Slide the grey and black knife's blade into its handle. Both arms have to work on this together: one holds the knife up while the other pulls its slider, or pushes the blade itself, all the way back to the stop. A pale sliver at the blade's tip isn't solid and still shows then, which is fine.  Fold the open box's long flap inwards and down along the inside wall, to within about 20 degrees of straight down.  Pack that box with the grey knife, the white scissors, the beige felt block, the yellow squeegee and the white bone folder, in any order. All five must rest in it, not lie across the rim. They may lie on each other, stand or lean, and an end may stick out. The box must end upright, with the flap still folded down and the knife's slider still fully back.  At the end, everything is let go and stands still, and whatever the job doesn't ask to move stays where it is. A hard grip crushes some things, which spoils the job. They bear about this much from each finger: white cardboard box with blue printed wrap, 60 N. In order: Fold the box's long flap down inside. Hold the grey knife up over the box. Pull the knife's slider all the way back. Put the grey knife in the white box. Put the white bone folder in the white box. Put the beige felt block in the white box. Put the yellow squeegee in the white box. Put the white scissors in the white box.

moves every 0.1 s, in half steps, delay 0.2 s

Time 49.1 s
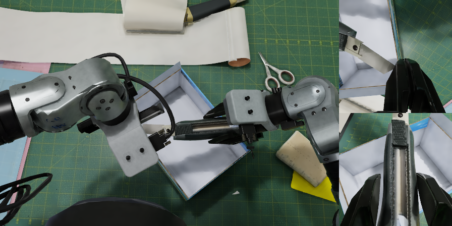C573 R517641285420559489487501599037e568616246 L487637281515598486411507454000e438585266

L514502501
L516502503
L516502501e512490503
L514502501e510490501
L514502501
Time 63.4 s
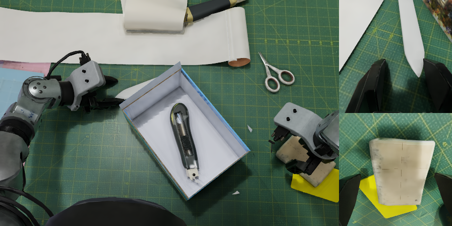C573 R568668279500600498569502572081e568588250 L475673316578557525530500405042e439623264

hold
hold
hold
R504508504 L506498496
R504516506502498500500 L509498491
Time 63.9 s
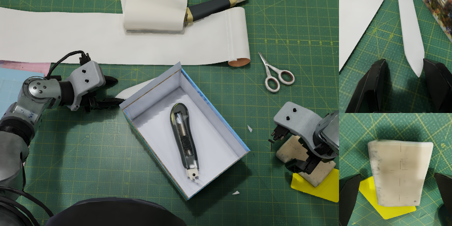C573 R568668280500600498569501572081e568589250 L475673316578557525530500405042e439622264

R504522506 L515498489498500502500
R502522506 L519498489498500504500
R500520504 L524498495498498504500
R500516504 L526498496498496506500
R500510502 L524498501498496506500
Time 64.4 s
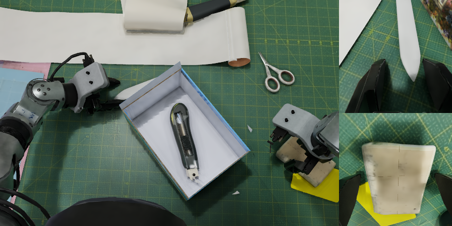C573 R569672280500600499568501573081e567591252 L477673314576559526532499405042e436620264

R500504502 L522498501498494506500
L514498501
L508498500
hold
hold
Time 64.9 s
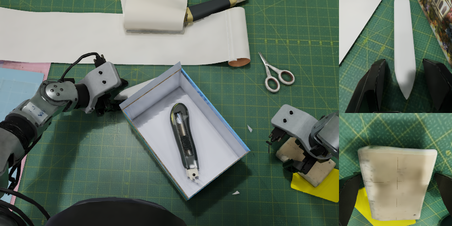C573 R569673280500600499569500573081e567592252 L481673315573562528536499407042e436618265

hold
L500500500
hold
L500500502500502500469
L500500500500502500469
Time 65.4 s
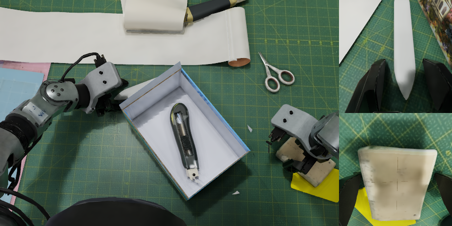C573 R569673280500600499569500573081e567592252 L481673315573562528536500407042e436618265

L500500500500500500481
L500500500500500500489
L500500500500500500489
L498500502500500500489
L500480500
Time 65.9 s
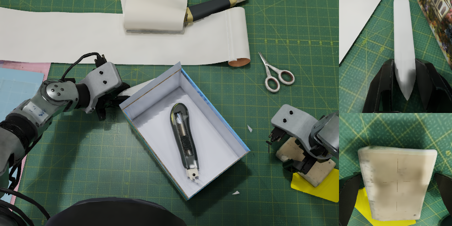C573 R569673280500600499569500573081e567592252 L481673314573562527535499406023e435617265

L500458500
L496422506504506496490
L497396516509510489490
L495384518511516487490
L499382518513520485490
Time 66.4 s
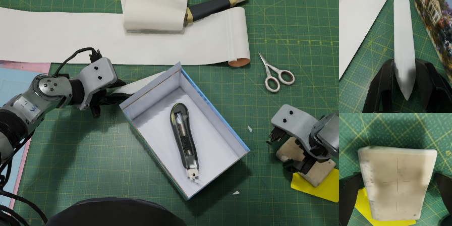C573 R569673280500600499569500573081e567592252 L478664315573563525533500406023e433612264

L505394512511522489490
L506406508509522491490
L514418501508526500490e506478508
L522428495506530504490e513478511
L533440484505534512490
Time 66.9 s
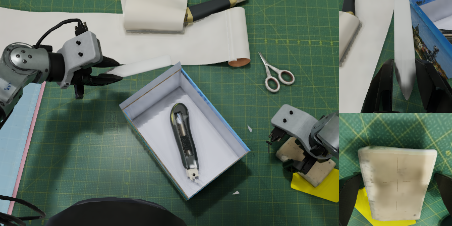C573 R569673280500600499569500573081e567592252 L479645316580558515516502401023e432604265

L541450475505536516490
L551472457504542526490
L561490442502550532490
L564504432504556538490
L562512426506558538490
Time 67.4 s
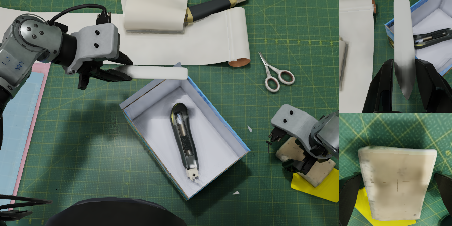C573 R569673280500600499569500573081e567592252 L488637309571570493486504401023e437598269

L555518423510558537490
L553520421510560535490
L542518431512554529490
L533514442511546523490e537494510
L520508461511532515490e522498505
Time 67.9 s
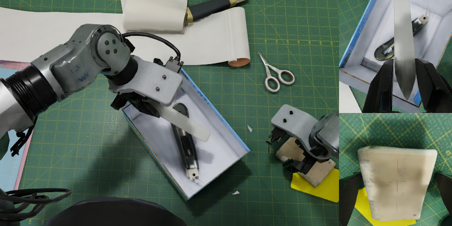C573 R569673280500600499569500573081e567592252 L500642291540587471445498417023e446594272

L520498471508524508490
L513494487506512504490
L512492495504508500490
L508488502504504498490
L508488502
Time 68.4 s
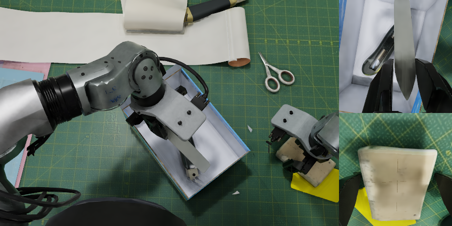C573 R569673280500600499569500573081e567592252 L502645285527591469433495426023e451593274

L508488504
L508488504
L506490504
L504494502
hold
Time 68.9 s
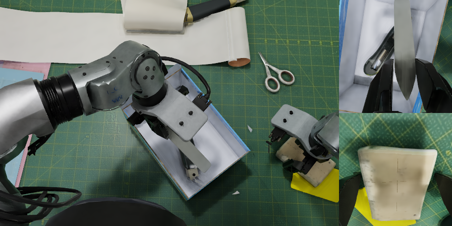C573 R569673280500600499569500573081e567592252 L503644285528591470432496427023e451593274

hold
hold
L500518500506500508490
L500536502515500515490
L494556506519498519490
L487566511517498519490
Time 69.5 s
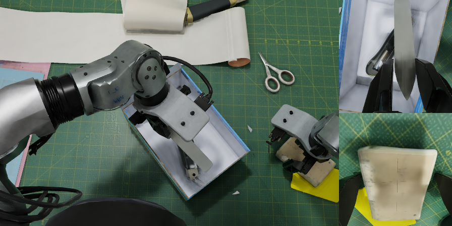C573 R569673280500600499569500573081e567592252 L504645285526593473432497427023e452593274

L479566515511498513490
L475566516502500508490
L477560515
L483556513
L485552509
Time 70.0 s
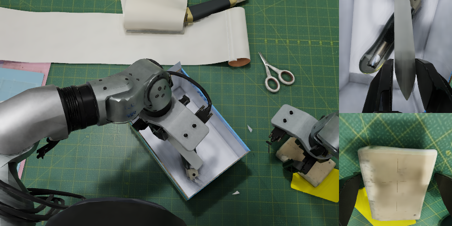C573 R569673280500600499569500573081e567592252 L501657288519596479432498427023e455597275

L486546507
L488532505
L490520501
L490514501
L490512499
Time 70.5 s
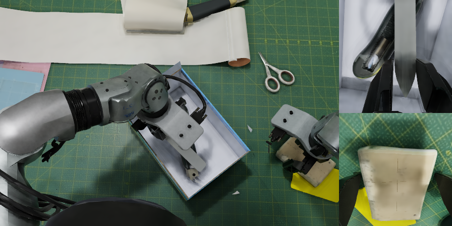C573 R569673280500600499569500573081e567592252 L501664289519596479432498427023e455601275

L490512499
L490512499
L492510498
L494506498
L496504498
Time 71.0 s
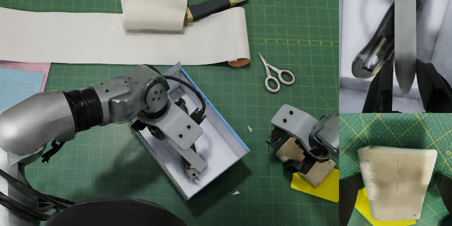C573 R569673280500600499569500573081e567592252 L500665289519596480432498427023e455602275

hold
hold
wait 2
R500500500500500500483 L500500500500500500514
R500500500500500500483 L500500500500500500514
R500500500500500500490 L504498500500500498510
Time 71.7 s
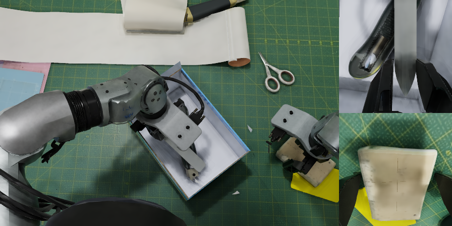C573 R569673280500600499569500573074e567592252 L499665289517596480432497426026e455602275

R500500498500500500494 L504496500
R500500498500500500494 L504496500
R500500498500500500494 L504496500
R500500498500500500504 L504496500
R500482498 L504476500
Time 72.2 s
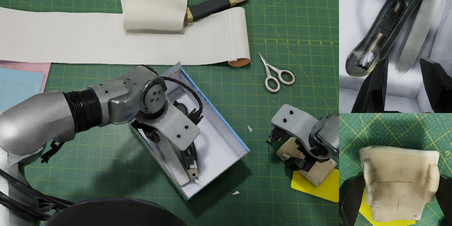C573 R569673281500600500569500573070e567591252 L499666289517596480433497426036e455601275

R500464500 L502456500
R492448504500490502500 L506430496498500496500
R484446505498480502500 L513416487492500492500
R471438510498464506500 L515418481487498489500
R459430517500452508500 L513426479485498485500
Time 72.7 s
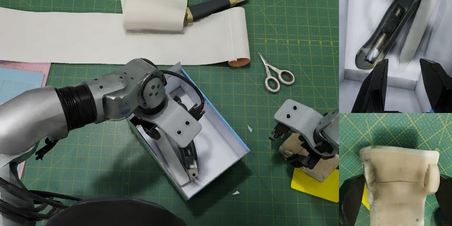C573 R567665282499600501566500575070e568587250 L500655289520596479432498426036e453597274

R444416527500438508500 L491442481487498489500
R432406532501430510500 L475450485491500491500
R426410537500432508500 L455466489498502496500
R422418537500436506500 L447478491
R414432537502442502500e476490530 L423488493504504504500
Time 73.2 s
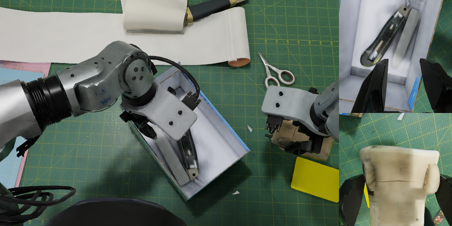C573 R555647287491600499530503595070e566581249 L496643286527592473434497425036e445591271

R412440537504446502500e472494534 L403492494506504508500
R402454532508448500500 L379494495509504509540
R398460528510448499500 L371494494509506509540e422504441
R383474515510444497500 L369494494509506509533
R372484504508440496500 L373494494509506509514
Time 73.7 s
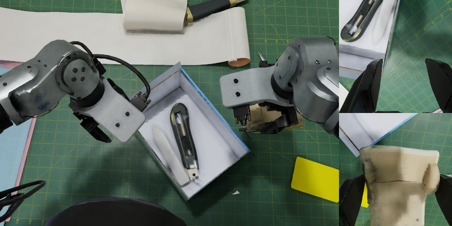C573 R536637294492600496489503599070e558578256 L474640286525594477435499424068e431589263

R370492496508440496500 L394492496508506508505
R375496494510442495500 L408496498506506508500
R393496492510450497500 L436500496502504506500
R407496494510456499500 L452502497
R434492500510472501500 L474504498
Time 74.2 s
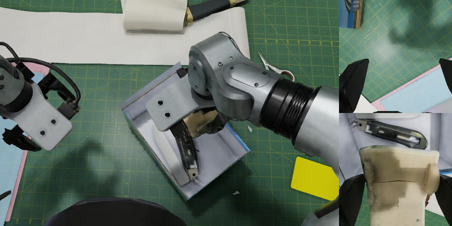C573 R510637291499600495447503585070e545577265 L451638285519597483433500426081e421590252

R450492503508478502500 L486504499
R472490508506490504500 L494504496
R484490507506494504500 L496506496
R490490507 L496506496
R492490506 L498506496
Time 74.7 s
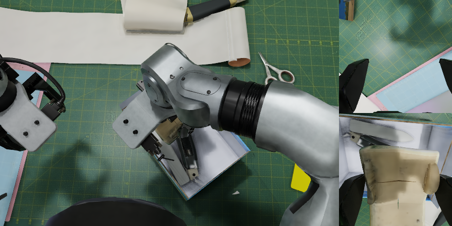C573 R501638290499600498436501577070e538577267 L448638285519597483432500426081e420590250

R492490504 L498504498
R492490504
R494492504
R496496502
hold
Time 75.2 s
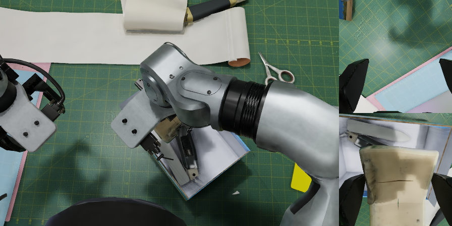C573 R500637291498600499435499576069e538577267 L448639285519597482433499426081e420590250

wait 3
R500518502
R500536502
R502570502
R504592502
R504598502498502496500
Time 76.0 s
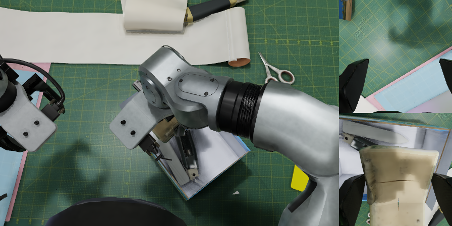C573 R499642291497600500434498575069e537580268 L448639285519597482433499426081e420590250

R504590504
R506572506
R508558506
R506542504
R506534502e502530504
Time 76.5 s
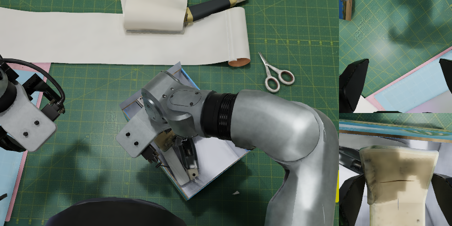C573 R499660291498600499435500576069e535590271 L448639285519597482433499426081e420590250

R506522500e504522502
R502510502
hold
R502502498
R504502496
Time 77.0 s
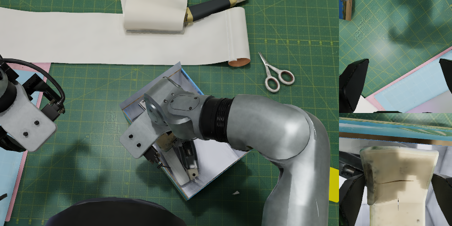C573 R500664292498600500435499576069e535594272 L448639285519597482433499426081e420590250

R502502496
R502502496
R502502496
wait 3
R500500500500500500514
R500500500500500500512
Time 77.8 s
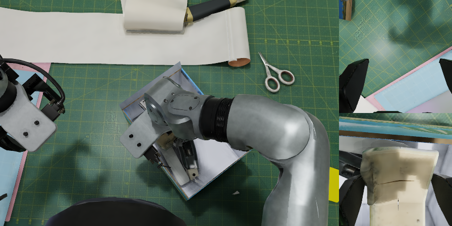C573 R500664292499600499435499576069e535594272 L448639285519597482433499426081e420590250

R500500500500500500508
hold
hold
hold
R500480500
